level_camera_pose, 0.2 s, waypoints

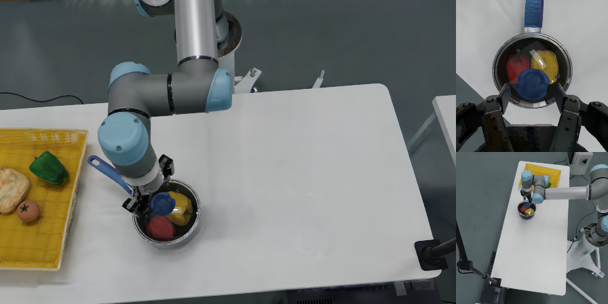R -184 843 297, 0 100 0, 55 0 84, 63. Camera 1020, -2 90 44, 100 2 0
R454711324500600500555500584063

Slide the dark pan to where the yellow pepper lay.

R434721338500600500560500580064
